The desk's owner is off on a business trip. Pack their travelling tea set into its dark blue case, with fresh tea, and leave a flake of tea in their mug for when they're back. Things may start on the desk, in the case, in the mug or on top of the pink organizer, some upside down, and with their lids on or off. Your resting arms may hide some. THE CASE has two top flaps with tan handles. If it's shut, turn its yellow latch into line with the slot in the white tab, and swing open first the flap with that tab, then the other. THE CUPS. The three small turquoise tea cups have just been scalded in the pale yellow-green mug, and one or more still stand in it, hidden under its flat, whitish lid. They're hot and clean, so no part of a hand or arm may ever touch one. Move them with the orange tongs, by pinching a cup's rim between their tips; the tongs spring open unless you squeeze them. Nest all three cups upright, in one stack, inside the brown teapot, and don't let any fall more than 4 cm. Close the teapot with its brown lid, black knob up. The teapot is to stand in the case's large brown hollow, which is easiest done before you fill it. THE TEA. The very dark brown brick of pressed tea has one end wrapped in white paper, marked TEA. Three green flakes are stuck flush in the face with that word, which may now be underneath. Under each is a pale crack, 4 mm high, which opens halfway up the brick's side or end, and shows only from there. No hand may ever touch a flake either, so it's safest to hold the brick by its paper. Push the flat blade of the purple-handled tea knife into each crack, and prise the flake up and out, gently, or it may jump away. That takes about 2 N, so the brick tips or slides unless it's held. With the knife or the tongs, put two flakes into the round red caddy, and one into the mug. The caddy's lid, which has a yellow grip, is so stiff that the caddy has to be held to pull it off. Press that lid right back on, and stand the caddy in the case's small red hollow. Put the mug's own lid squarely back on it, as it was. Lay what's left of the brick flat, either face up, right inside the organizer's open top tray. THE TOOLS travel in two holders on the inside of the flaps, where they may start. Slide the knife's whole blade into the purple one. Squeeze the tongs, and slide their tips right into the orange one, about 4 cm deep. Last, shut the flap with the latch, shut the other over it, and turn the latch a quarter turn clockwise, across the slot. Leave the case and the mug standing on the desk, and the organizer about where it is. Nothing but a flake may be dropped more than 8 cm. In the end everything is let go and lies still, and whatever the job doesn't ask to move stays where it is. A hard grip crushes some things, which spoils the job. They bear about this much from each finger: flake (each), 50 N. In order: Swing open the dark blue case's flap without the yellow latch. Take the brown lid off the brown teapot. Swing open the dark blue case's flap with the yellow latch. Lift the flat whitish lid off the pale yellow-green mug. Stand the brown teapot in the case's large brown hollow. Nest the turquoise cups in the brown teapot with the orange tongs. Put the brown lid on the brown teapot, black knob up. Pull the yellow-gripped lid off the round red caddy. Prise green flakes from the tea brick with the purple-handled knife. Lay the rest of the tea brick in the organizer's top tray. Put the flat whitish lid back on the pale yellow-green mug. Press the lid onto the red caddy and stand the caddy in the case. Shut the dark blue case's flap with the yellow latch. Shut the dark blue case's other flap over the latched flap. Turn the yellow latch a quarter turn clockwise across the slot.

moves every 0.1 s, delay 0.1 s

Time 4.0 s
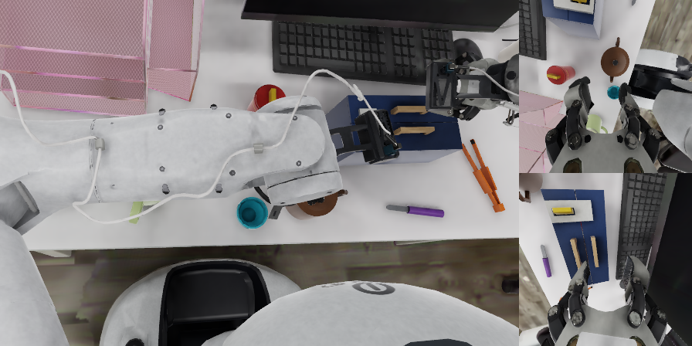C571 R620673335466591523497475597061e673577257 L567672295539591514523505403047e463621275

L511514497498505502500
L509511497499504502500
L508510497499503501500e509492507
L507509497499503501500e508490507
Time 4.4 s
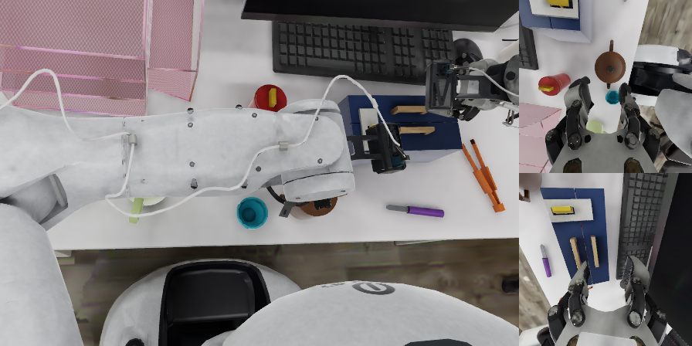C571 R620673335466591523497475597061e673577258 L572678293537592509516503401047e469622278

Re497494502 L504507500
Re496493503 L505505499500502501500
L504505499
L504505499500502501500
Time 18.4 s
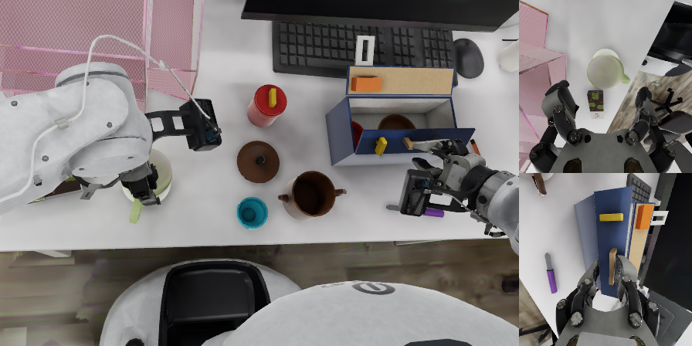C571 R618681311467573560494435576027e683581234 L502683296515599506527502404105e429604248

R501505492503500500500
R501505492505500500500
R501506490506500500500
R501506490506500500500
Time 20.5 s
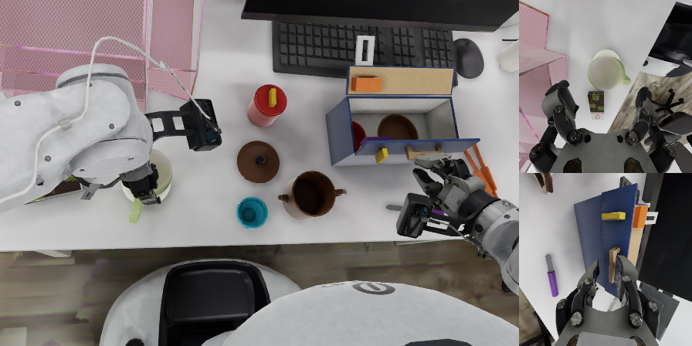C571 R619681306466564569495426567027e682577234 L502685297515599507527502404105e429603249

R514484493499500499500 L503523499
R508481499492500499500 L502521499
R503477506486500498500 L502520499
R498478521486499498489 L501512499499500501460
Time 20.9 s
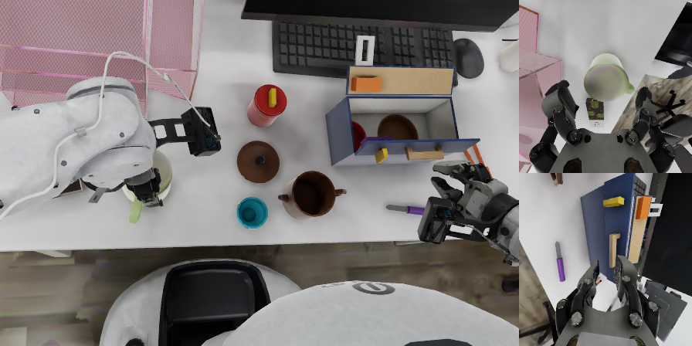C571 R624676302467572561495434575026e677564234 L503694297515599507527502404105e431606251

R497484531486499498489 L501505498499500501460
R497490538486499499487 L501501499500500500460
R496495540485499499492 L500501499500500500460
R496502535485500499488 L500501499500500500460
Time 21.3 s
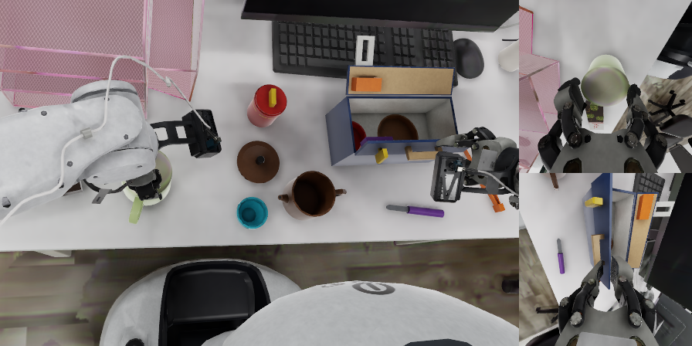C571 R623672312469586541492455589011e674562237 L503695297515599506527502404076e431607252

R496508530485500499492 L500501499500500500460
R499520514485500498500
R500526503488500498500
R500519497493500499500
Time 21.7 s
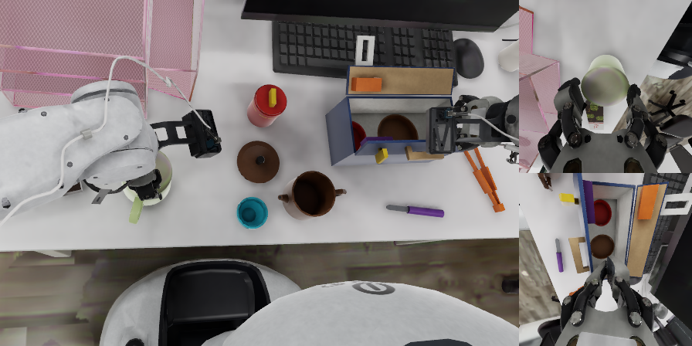C571 R622677320471593522492475596000e671565252 L503695297515599506527502404076e431607252

R500506500
R500499494497499500500
R501499486494499499500
R502499483494500499500
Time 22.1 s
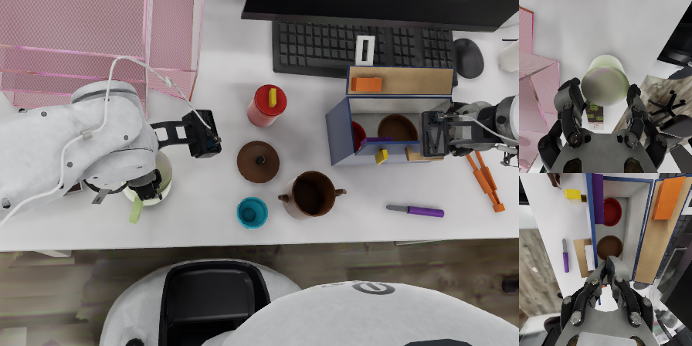C571 R622680317471595514491483598000e669566256 L503695297515599506527502404076e431607252

R502499482494500499500e504500493
R502500482495500500500
R500501484496500500500
R500501490
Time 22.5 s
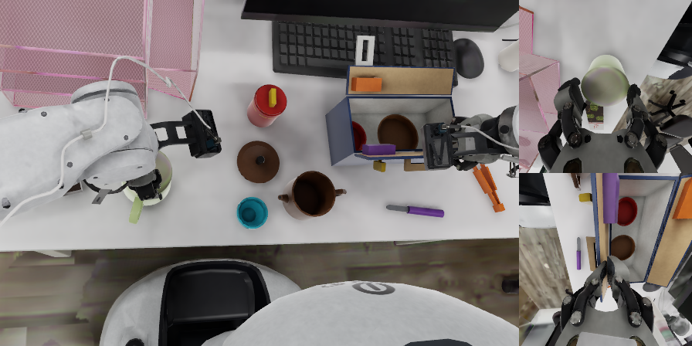C571 R623681309472596506491491599000e670566254 L503695297515599506527502404076e431607252

R501502493498500500500
R501504493497500500500
R501504492
R501504494498500500500
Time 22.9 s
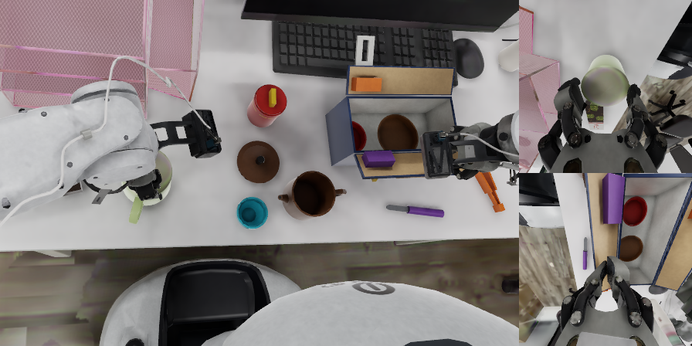C571 R623682305473596502491495599000e670566254 L504695297515599506527502404076e431607252

R500504495498500500500e496497504
R500504496498500499500e495497505
R501504496
R501504496498500500500
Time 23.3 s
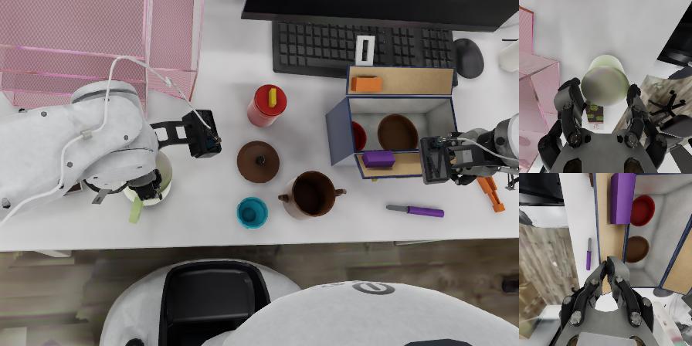C571 R624684303473596499491498600000e669565255 L504695297515599506527502404076e431607252

R500503497
hold
hold
hold
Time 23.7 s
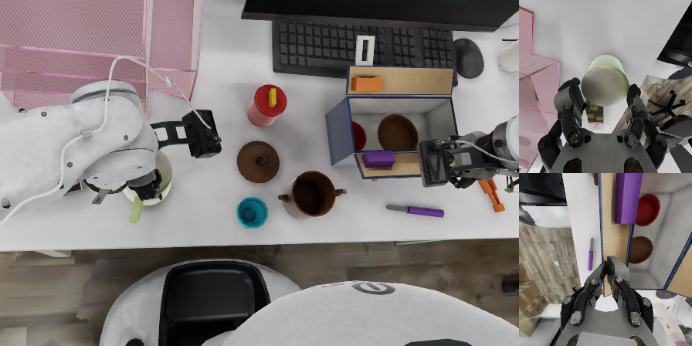C571 R624685302473596497491500600000e669565255 L504695297515599506527502404076e431607251

hold
R500489501 L500489500
R499478501 L500478500
R485471499501506499514 L505465507501497500490
R472470495500512498506 L510459510501495500490
R466478492500512498516 L512468513502496500490
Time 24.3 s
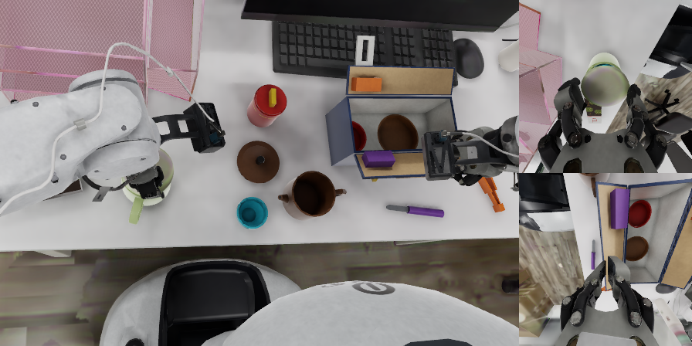C571 R620676301473596499499501600005e668560253 L504687297514599505531500405076e431605252

R467487493501512498512 L513479512502497500490
R476494493500508499509 L509488508
R481497494499505499513 L514490513501497500490
R482499495500506499512 L521492518501494500490
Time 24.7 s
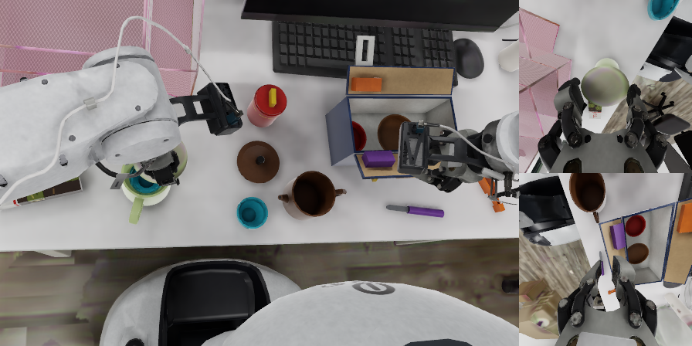C571 R608671299475597504515500599021e661553254 L509679300514599507536501407076e433603256

R481502493500506499524e495501508 L526502521501494499490
R481504493499506499518e495503510 L525513520500494500490e522503525
R481504494499506500510 L523517518500494500490e523503523
R481506494499506499522 L518523515501494500490
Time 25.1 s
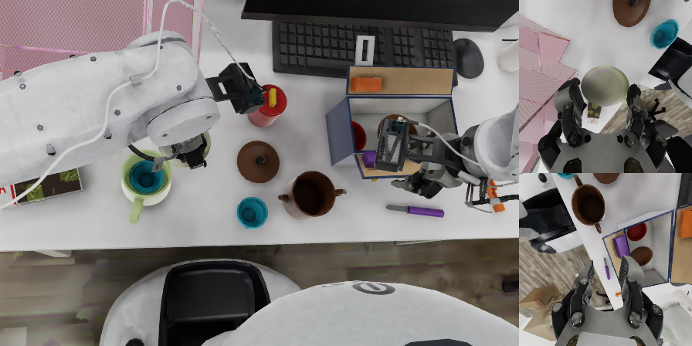C571 R600672297476597506525500597045e658553258 L518682308513599508544501410076e441606265

R480509493499506499521 L514528512501494500490
R480510493499506499512 L512533508499494500490
R480512493499507500522 L510534506499494500490
R480514493500508500520 L506535505500493500490
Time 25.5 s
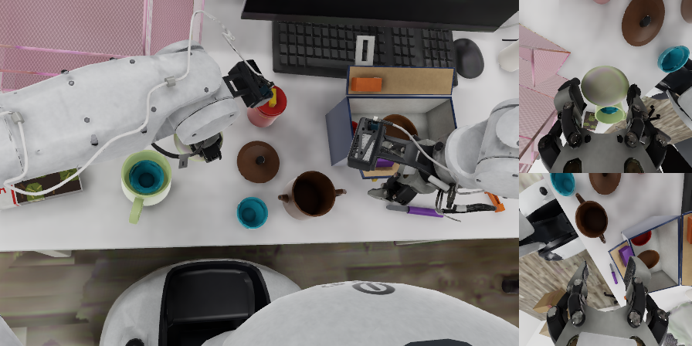C571 R593675296478597509536500593070e653554265 L524693313513599510552502415076e448611270

R481515492499508499512 L505535503500494500490
R480519491498508499518 L503530501499496501490
R481521493499508499516e487521524 L502523500499497501490
R484520494499507499509e490521521 L501517501
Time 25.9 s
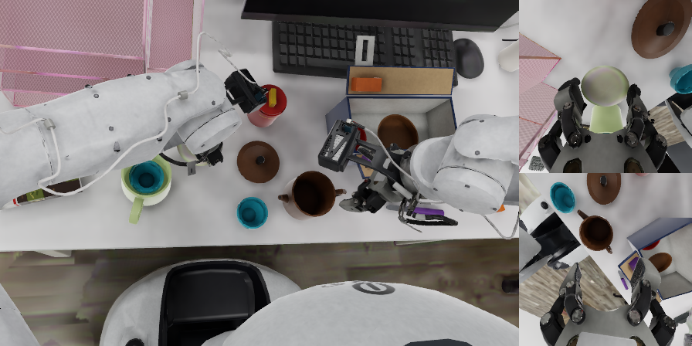C571 R585682294480597512548500588096e647559273 L526706314511599511558502419076e452617271

R487516494499506500500 L501513501500498500490
R492509497499503500500 L501507501
R494507497499502500500 L501505501
R494508499500503500500 L501505501
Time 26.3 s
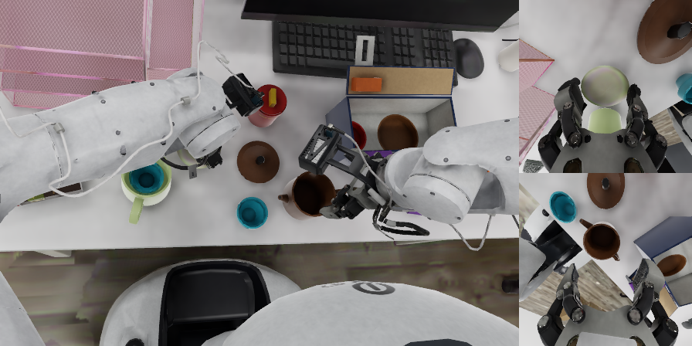C571 R581687292481598512555500584101e644565279 L526711314511599511560502420076e454619271

R495509498500503500500 L501505501
R496507497500503500500 L501504501
R497506497 L501503501
R498507497499502499500 L501503500
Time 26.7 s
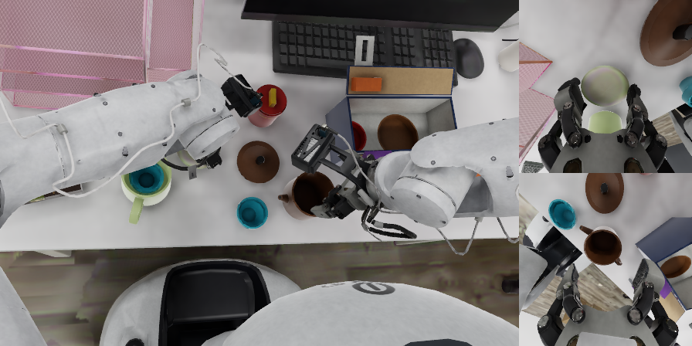C571 R579690292481597514558499581101e642568282 L526713314511599511561502421076e454620271

R498507497 L501503501
R498507497499502499500 L501503501
R499505497 L501502501e500505497
R500502498 Le500504497
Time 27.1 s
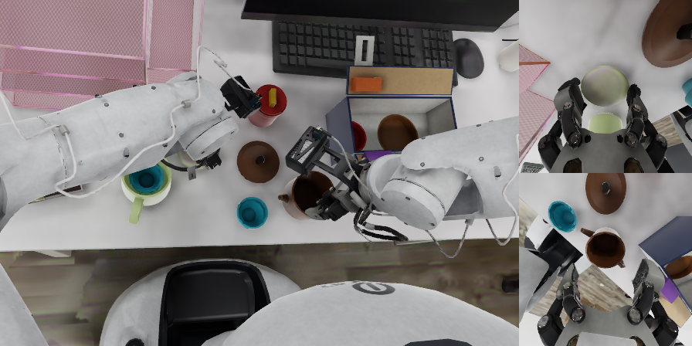C571 R578692291483598514561500579101e641570283 L525715314511599511560503420076e455621270

hold
hold
hold
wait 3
R499509501 L500500500500500500514
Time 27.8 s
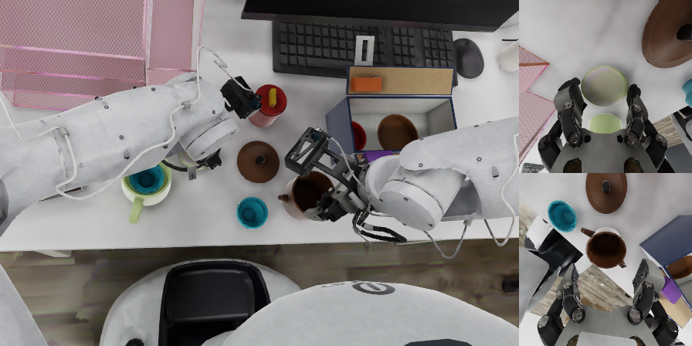C571 R578692291483598514561500579101e640571284 L526715314511599511560502420076e455622270

R497518501500498500500 L500500500500500500514
R496523501500497500500 L500500500500500500511
R497523500
R498520500
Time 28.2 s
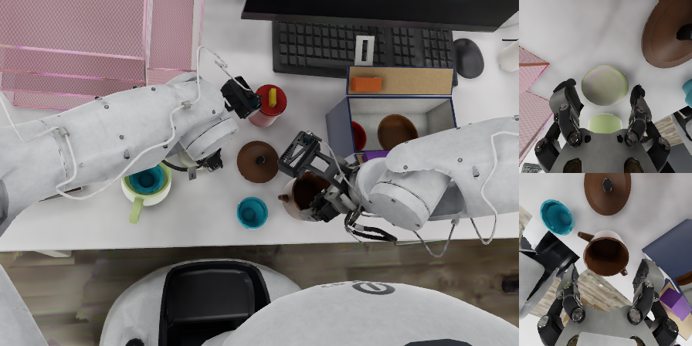C571 R576699292483598513559499581101e638575287 L526715314511599511560502420087e455622270

R498519500
R499511501500499500460
R500504500500499500460
R499500500500500501460
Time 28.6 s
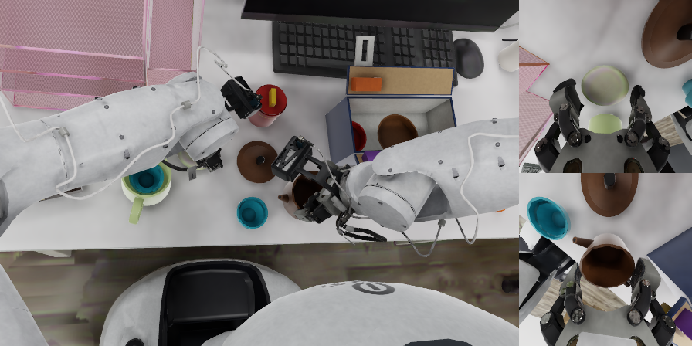C571 R576705292483598513559500581091e635579289 L526715314511599511560502420087e455622270

R499500500500500501460
R500500500500500500460
R500500500 L500492500
L499485499
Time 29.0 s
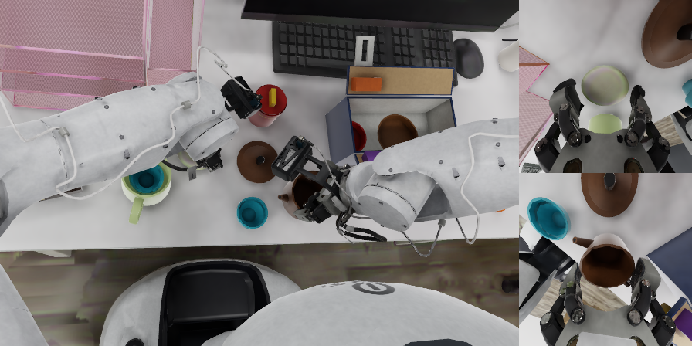C571 R576705292483598513559500581091e635579289 L526714314511599511560502420087e455622270

R500500500 L499484501
L498487501
L499490500
L499491501
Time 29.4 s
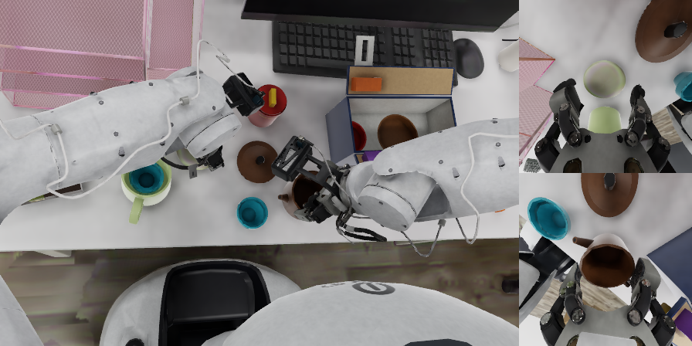C571 R576705292483598513559500581091e635579289 L526709314511599511560502420087e453620270

L499492501
L499492501
L499493500
L499493500
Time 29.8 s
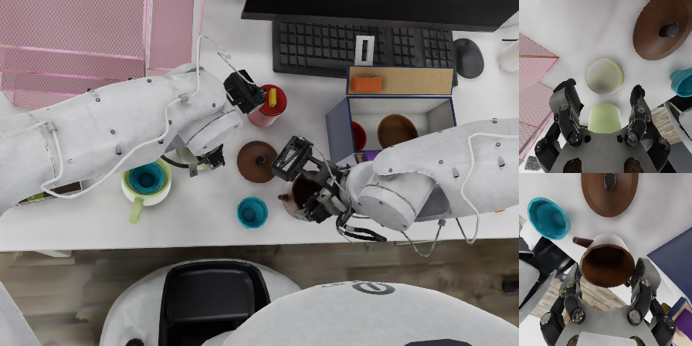C571 R576705292483598513559500581091e635579289 L526706314511599511560502420087e452619270

L499495501
L499497501
hold
hold
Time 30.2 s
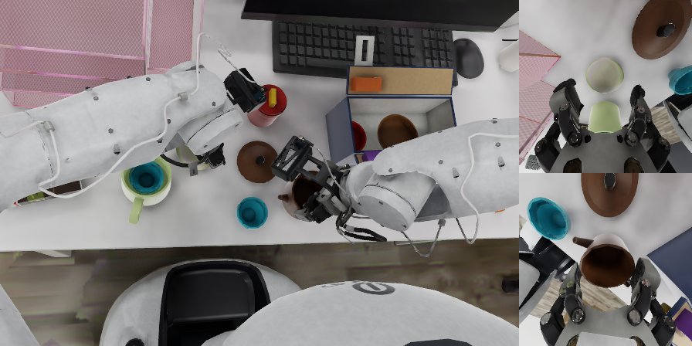C571 R576705292483598513559500581091e636579288 L525705314511599511560502420087e451617269

hold
R500488500 L493488499501500498500
R500476501 L488478496502501496500
R499460504501506501490 L479466494504501495500
R501451505501511501490 L473459491505502494500
R503445506501512501490 L470462491505502494500
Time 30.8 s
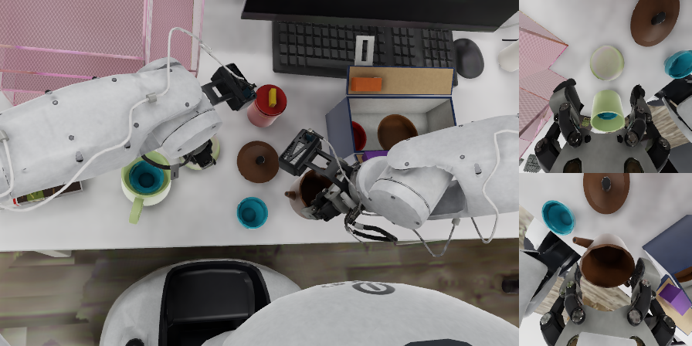C571 R577694292484598513563500577091e639572285 L519695311517598514559501419087e442613263

R505443508502512501490 L471467491505501494500
R506450510502510501490e527480473 L480478493503501496500
R506458510502508501490e523486475 L488487496502500498500
R506462509501508501490 L492491497501500498500e492499486
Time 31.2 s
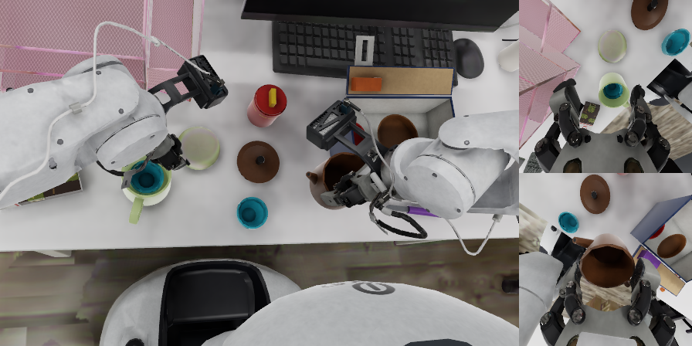C571 R580674293487598515575500566091e649562275 L509684308523596519558502419088e431605251

R504476507501505501490 L494495498e495501490
R506477509502504501490 L489493496501501498500
R511471509501506501490 L482489493502502497500
R512465512502507501490 L477486493503500496500
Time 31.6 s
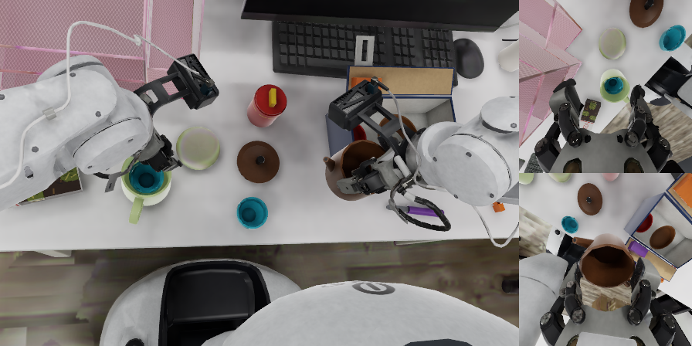C571 R583663296488598516580500560091e654558268 L505680307526594520557502418088e428604246

R508477509501505501490 L486492494
R510479511501504501490 L482493492502500498500
R516475512501505500490 L475489489502502496500
R519470517502507500490 L466487489503501496500
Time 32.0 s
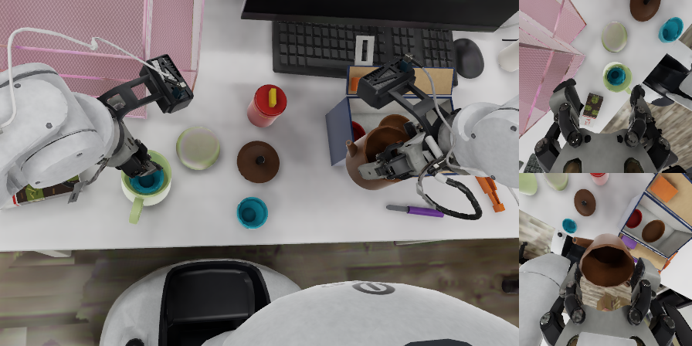C571 R588653299489598517584500554091e659556260 L497676304531592523556502417088e423599235

R512481512501504501490 L479493494502500498500
R514485514501504501490 L479496492502500498500
R522484516501505500490 L474494489502501496500
R526480521502506500490 L464494488502500496500
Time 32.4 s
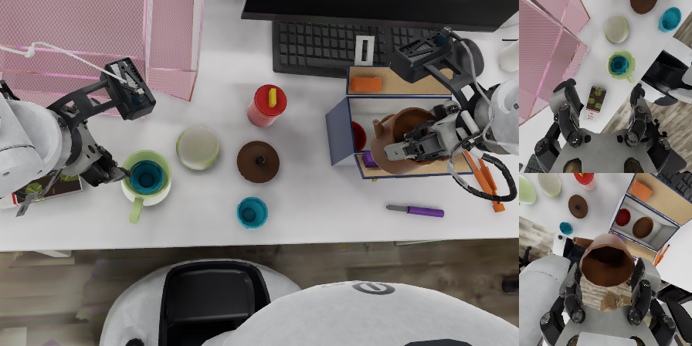C571 R595646304490598518587500549091e663555255 L487672300536590526555502416088e421593222

R516487513501503501490 L477497493502500497500
R517494513501503501490e509508494 L475500492501499498500
R523497516500504500490 L471500488502501496500
R526497520500505501490 L462500488503500496500
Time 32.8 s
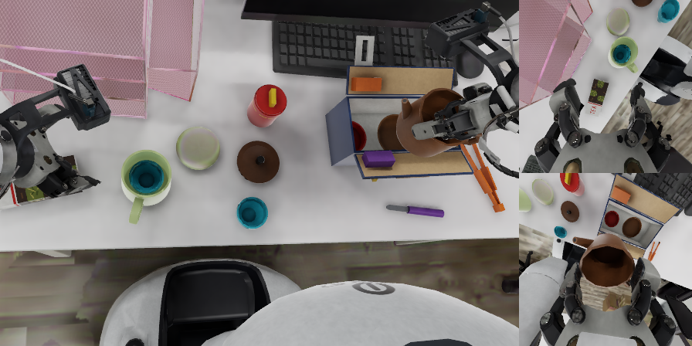C571 R603642310491598519590499544091e666556251 L477670297541586529554502416088e421587211

R516498512 L477501492
R512501509 L478502492500499498500
R514504510501502500490 L474500489502501496500
R521511515501504500490 L477502492
